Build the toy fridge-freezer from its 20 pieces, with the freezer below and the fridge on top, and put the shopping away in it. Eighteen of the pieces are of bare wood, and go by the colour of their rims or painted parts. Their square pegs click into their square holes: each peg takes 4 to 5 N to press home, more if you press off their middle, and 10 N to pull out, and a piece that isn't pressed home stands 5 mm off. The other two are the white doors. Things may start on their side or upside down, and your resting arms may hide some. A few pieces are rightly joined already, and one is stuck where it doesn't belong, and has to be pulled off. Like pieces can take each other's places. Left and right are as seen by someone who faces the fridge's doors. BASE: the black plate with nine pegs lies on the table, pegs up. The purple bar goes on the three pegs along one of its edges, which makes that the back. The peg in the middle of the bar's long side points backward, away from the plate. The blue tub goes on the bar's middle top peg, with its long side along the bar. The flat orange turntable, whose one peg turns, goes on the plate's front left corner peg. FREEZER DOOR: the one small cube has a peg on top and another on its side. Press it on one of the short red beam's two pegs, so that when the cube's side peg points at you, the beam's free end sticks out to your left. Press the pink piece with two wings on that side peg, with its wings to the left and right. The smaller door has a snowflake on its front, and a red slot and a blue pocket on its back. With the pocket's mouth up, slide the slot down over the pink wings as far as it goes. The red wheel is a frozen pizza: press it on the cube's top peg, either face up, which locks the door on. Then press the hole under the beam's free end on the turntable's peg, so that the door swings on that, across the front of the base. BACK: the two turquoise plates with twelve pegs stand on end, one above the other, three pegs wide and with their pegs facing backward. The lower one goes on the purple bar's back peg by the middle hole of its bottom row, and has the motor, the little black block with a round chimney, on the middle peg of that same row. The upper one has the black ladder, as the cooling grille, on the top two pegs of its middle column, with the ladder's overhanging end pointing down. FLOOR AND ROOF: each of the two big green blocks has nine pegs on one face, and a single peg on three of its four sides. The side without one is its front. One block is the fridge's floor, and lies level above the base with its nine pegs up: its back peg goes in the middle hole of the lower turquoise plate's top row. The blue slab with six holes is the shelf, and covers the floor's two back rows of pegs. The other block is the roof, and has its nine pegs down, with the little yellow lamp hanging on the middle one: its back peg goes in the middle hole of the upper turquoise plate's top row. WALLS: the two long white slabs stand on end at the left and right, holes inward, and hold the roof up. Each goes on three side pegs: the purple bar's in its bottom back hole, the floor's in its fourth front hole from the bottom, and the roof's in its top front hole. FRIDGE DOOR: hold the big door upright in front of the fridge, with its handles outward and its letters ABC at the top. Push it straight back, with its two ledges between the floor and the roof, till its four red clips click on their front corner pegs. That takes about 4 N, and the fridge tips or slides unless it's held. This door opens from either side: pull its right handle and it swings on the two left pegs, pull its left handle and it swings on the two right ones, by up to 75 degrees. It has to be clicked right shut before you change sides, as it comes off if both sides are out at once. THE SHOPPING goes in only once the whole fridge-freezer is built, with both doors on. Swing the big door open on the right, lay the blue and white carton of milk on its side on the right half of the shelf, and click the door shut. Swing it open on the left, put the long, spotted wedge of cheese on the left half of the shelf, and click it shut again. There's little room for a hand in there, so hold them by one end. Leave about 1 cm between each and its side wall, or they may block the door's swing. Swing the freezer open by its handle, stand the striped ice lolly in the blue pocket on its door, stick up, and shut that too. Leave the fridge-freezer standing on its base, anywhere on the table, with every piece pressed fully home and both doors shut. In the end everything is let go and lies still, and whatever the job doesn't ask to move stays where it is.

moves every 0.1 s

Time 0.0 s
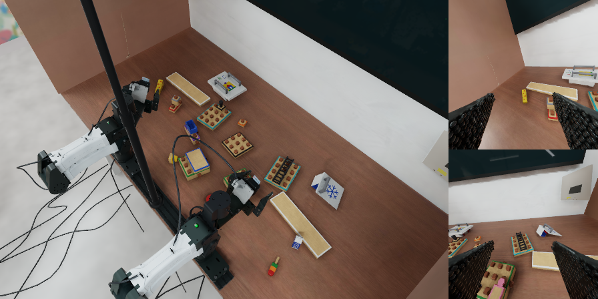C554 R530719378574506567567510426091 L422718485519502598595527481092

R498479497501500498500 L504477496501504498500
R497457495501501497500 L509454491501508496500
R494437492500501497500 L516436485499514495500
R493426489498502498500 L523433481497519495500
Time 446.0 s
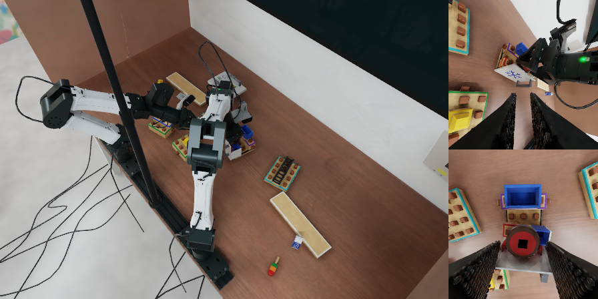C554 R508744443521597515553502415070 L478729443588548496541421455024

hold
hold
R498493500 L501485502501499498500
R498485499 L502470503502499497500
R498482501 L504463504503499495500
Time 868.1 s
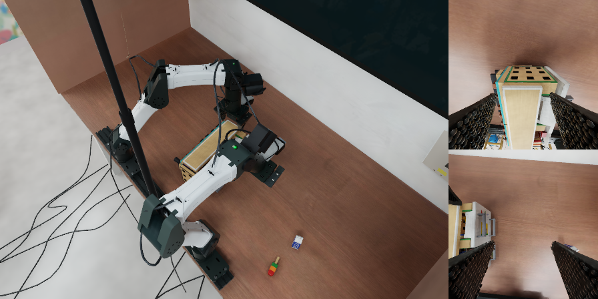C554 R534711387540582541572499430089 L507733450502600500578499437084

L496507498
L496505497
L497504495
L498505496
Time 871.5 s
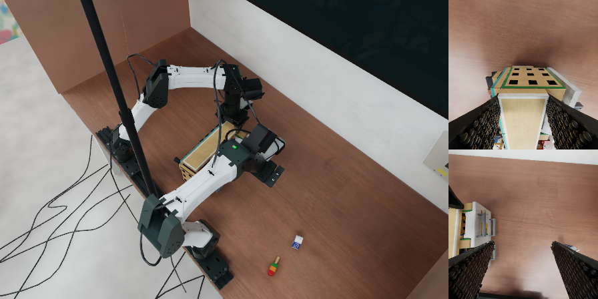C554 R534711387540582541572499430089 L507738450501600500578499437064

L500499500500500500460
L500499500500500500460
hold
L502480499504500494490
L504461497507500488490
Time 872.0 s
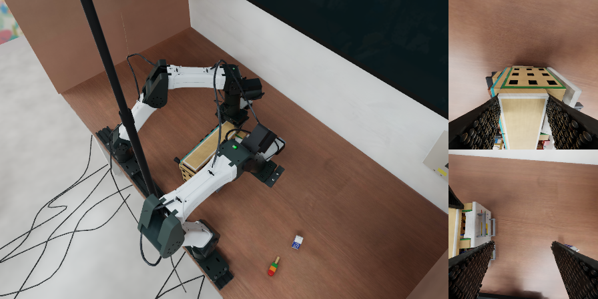C554 R534711387540582541572499430089 L506738450502600500578499437064

L507458504508500487490
L514456511509501487490
L517456518509501486490
L520453522510502485490
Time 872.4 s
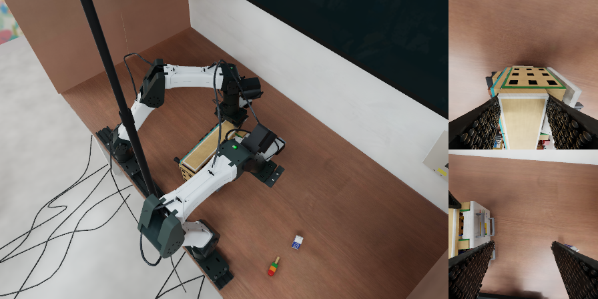C554 R534711387540582541572499430089 L507735450504600504578499437064

L522451526511502484490
L522450530512502484490
L521452532512501485490
L520453532511501485490
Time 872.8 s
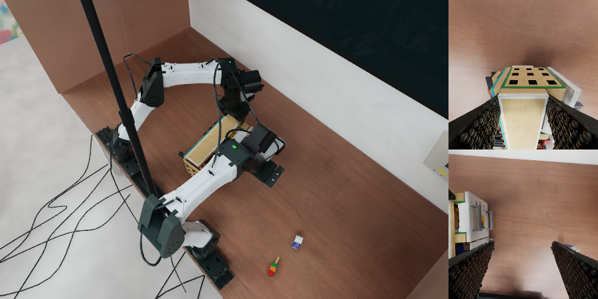C554 R534711387540582541572499430089 L510730455511599510576498435064

L519455531511502486490
L519458529510502487490
L519459528510503487490
L519460528510503487490
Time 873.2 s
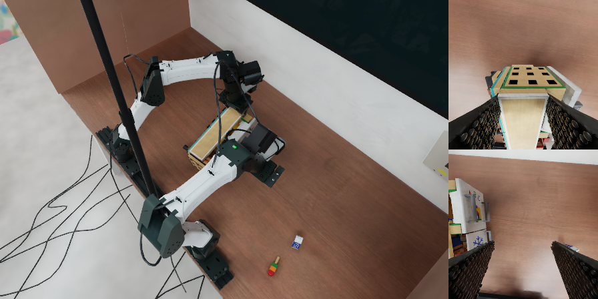C554 R534711387540582541572499430089 L512725460516598515575498434064

L518461528510502488490
L519461528511502487490
L518460529511502487490
L518459529512502487490
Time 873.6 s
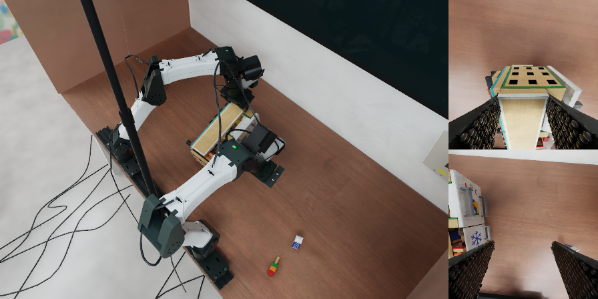C554 R534711387540582541572499430089 L515722464519596518574498433064

L519457531513502486490
L518457532513502486490
L518457532513502486490
L518456533513502486490
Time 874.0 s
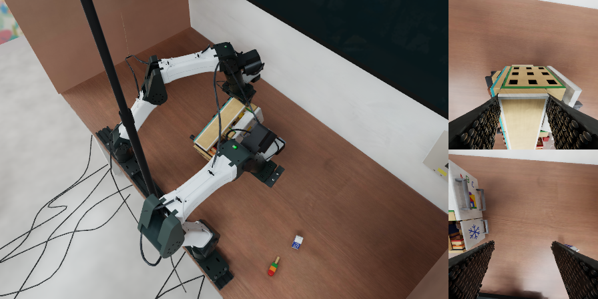C554 R534711387540582541572499430089 L517719469524595522572498431064

L517456532513502486490
L516456532513502485490
L516456532514501486490
L515455532514501486490
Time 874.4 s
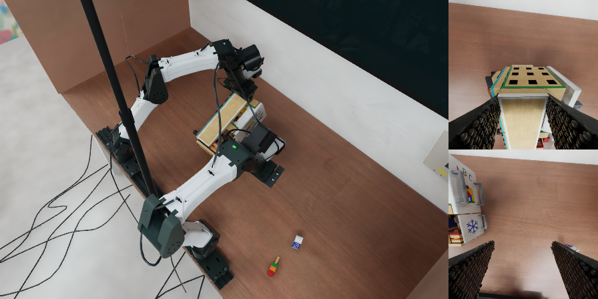C554 R534711387540582541572499430089 L519717473528593524571497429064

L515454532514501486490
L513455531513501486490
L512455529513500487490
L511457526512500487490
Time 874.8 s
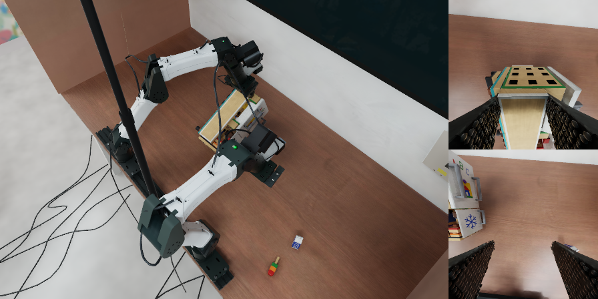C554 R534711387540582541572499430089 L520716477532591527570497428064

L511457523512500488490
L510458521511500488490
L509459520511499489490
L509459520511499489490
L509459520511499489490
L509459520511499489490
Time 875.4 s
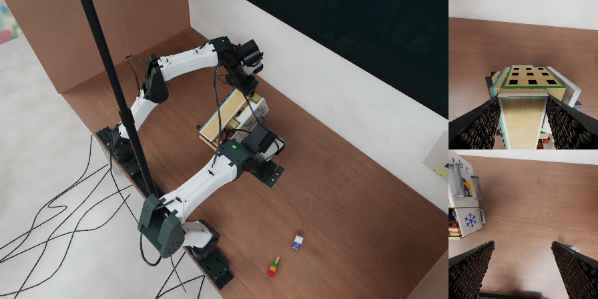C554 R534711387540582541572499430089 L521715478533590528569497428064

L509459520511499489490
L507462517509499490490
L504469510505499492490
L503479502502500494490
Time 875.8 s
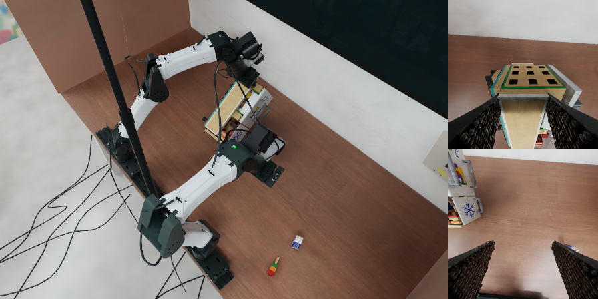C554 R534711387540582541572499430089 L522709484537586536570500429064

L503486496500501495490
L504487494500501495490
L503487494500501496490
L504484498501501494490
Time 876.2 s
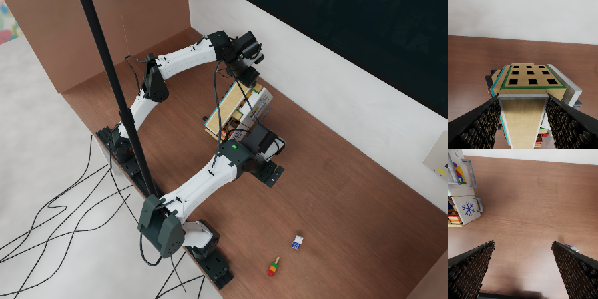C554 R534711387540582541572499430089 L522709484537586536570500428064

L506481503502501493490
L503477499505503491490
L498474493506503489490
L487471480508505487490
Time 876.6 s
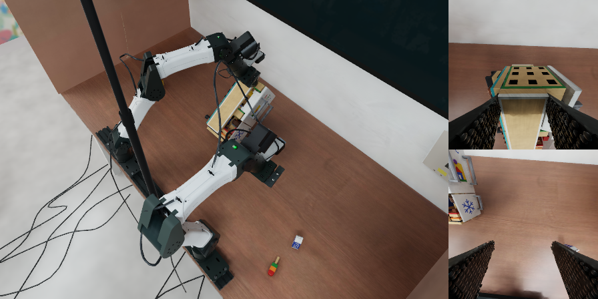C554 R534711387540582541572499430089 L524708485544581538567499426064

L479465470510505485490
L474466465512506485490
L473469461512507485490
L470472461512507485490
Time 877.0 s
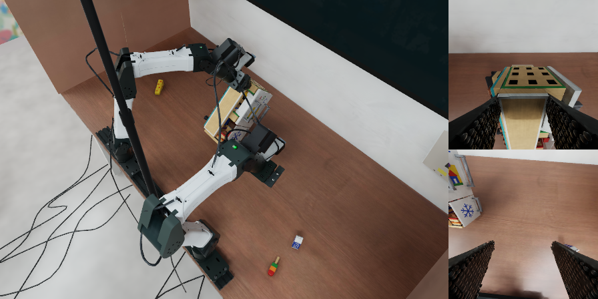C554 R534711387540582541572499430089 L517703477557569545563499422064

L467475461511507485490
L465480461510508486490
L464485461509509486490
L463490462509510487490
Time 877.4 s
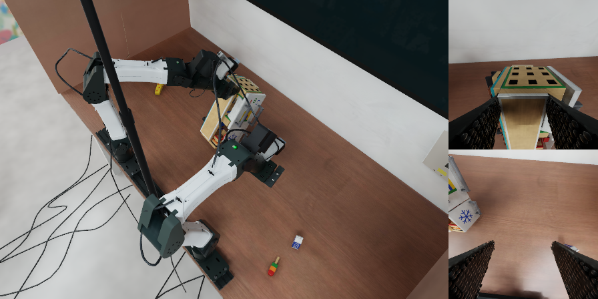C554 R534711387540582541572499430089 L508700469568556548558499419064

L463494463509510487490
L475496472506507492490
L475501474505507492490
L472504473506508490490
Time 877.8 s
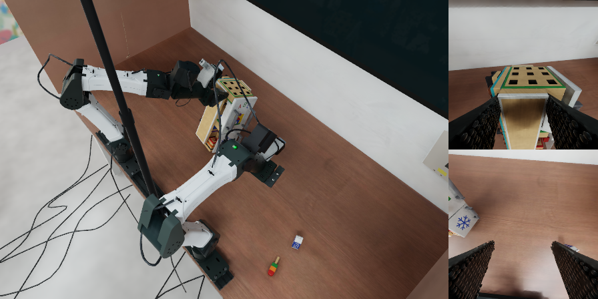C554 R534711387540582541572499430089 L496698461578541548553500415064

L477505477505508492490
L476506477505508492490
L473507475506509489490
L466510474508510487490
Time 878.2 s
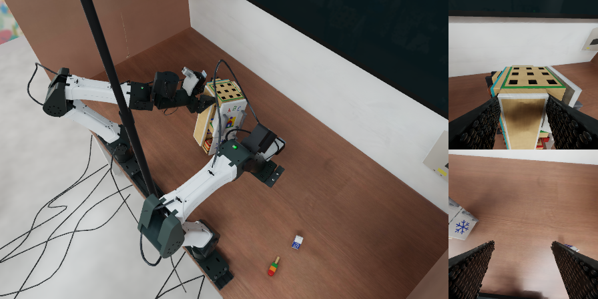C554 R534711387540582541572499430089 L486699455585526546548500412064

L468511476507510488490
L477510481505508491490
L483509484504506493490
L486509484503505494490
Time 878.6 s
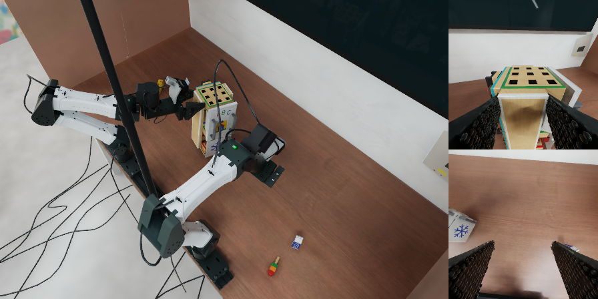C554 R534711387540582541572499430089 L478701451589513543544500410064

L491508487502504496490
L493507488502504496490
L493508488502504496490
L492508488502504496490
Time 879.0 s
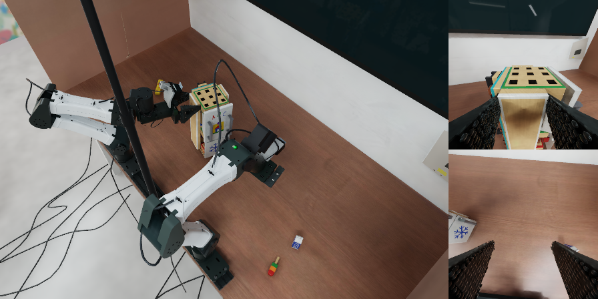C554 R534711387540582541572499430089 L474702450590508543543500410064

L496507489501503498490
L497507490501503498490
L496507490501503497490
L495508489502504497490
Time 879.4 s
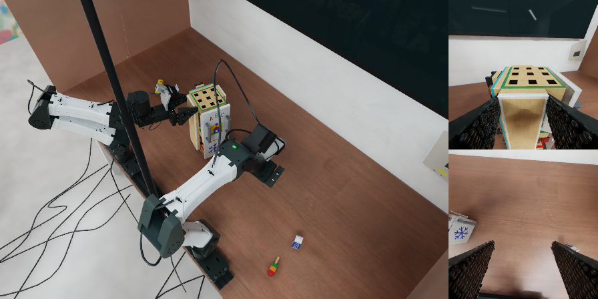C554 R534711387540582541572499430089 L472702449590504543543500410064

L495508489502504497490
L497507490501504498490
L499506491501504499490
L501506492501504500490
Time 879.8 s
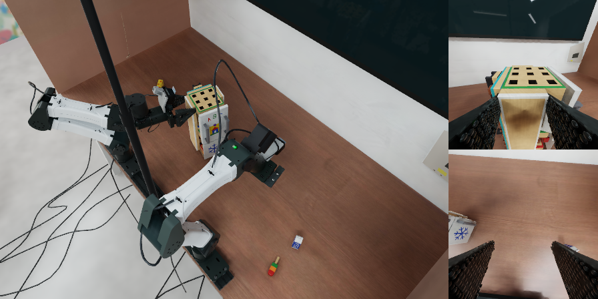C554 R534711387540582541572499430089 L470703448590501543543500410064

L501506492500504500490
L502506492500504500490
L502505492500504500490
L502505492500504500490
L502506492500504500490
L502505492500504500490
L503508492500504501490
L505511492500504501490
L506514491500504502490
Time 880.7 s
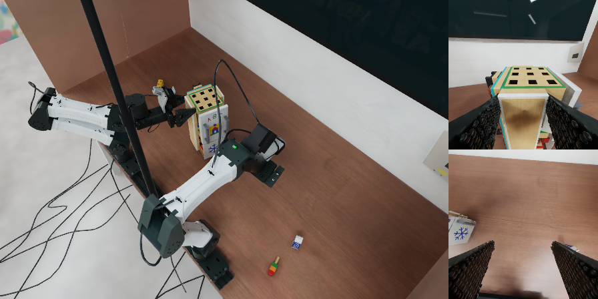C554 R534711387540582541572499430089 L470703448590500543543500410064

L506514491500504502490
L505515491500504502490
L505517491500505502490
L504515491499505502490
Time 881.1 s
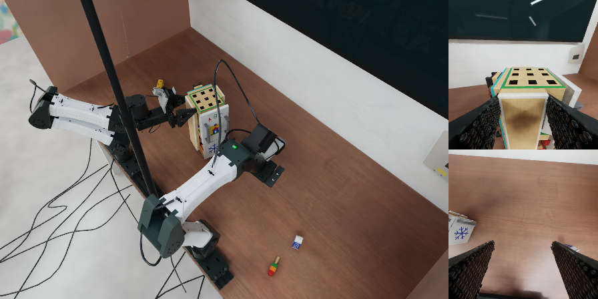C554 R534711387540582541572499430089 L471703448590499544544501410064

L504513491499505502490
L504513491499505502490
L504513491499505502490
L504513491499505502490
L504513491499505502490
L504513491499505502490
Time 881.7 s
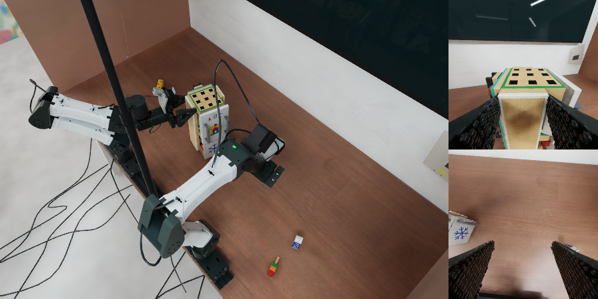C554 R534711387540582541572499430089 L471703448590498544544501410064

L504513491499505503490
L504513491498505503490
L504513491498505503490
L504513491498505503490
L504513491498505503490
L504513491498505503490
L503512492499504503490
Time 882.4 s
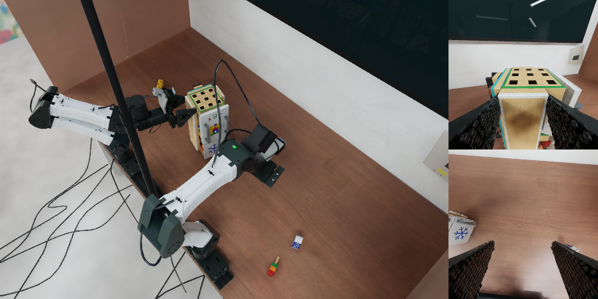C554 R534711387540582541572499430089 L471703448590497544544501410064

L503511492499504502490
L502510493499504502490
L502510493498504502490
L503510494498504502490
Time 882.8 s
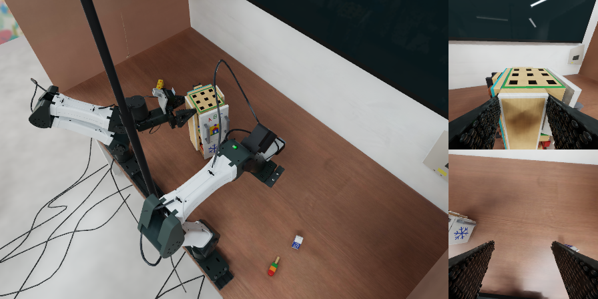C554 R534711387540582541572499430089 L471703448590497544544501410064

L503511494498504502490
L503510493498505502490
L502509493498505502490
L503510494498505502490
L503511493498505502490
L503511493498505503490
L503511493498505503490
L503511493498505503490
L504511493498505503490
L503511494498504503521
L503511495498504503521
L503511496498504503518
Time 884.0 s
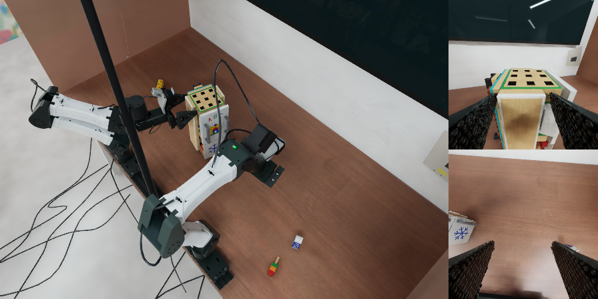C554 R534711387540582541572499430089 L471702447590496543543499410083

L502511498499502503500
L502512499499501504500
L501512500500501504500
L501513500500501504500
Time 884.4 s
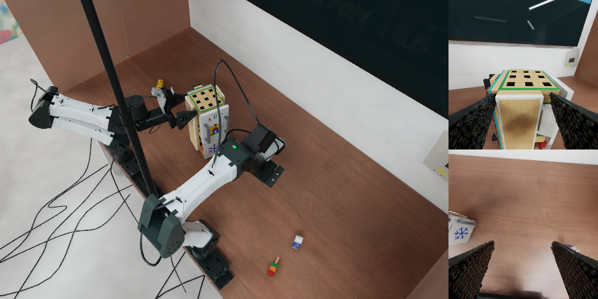C554 R534711387540582541572499430089 L471702446591495542542498409083

L501513500500501504500
L501513500500500504500
L501514500500500505500
L501515501500500505500
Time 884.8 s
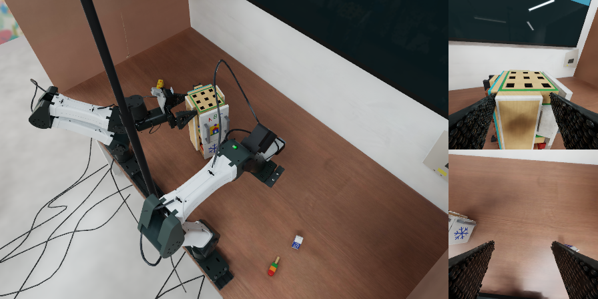C554 R534711387540582541572499430089 L471701446591495541541498409083

L501515501500500505500
L501515501500500505500
L501515501500500505500
L501515501500500505500
L501514500500500505500
L501511500500500504500
L501507500
